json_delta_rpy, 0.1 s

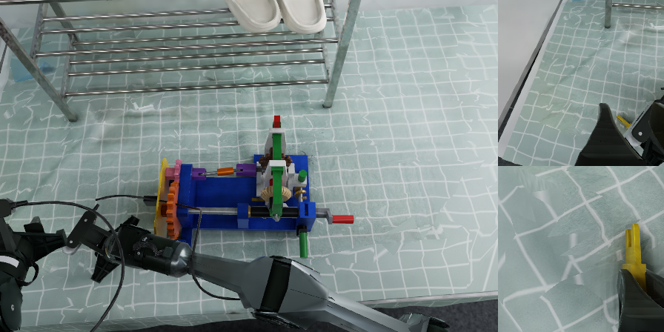R 230 292 19, 23 44 -87, 88 -48 0, 11. L 203 351 263, 68 26 -69, 25 -96 -12, 39. Camera -8 -1 899, 43 -1 -90, -5 -100 -1

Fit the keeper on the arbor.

{"right": {"position": {"x": -6.3, "y": -6.8, "z": 8.5}, "rotation": {"roll": 0.0, "pitch": -0.5, "yaw": 0.4}, "grip": 0.00}}
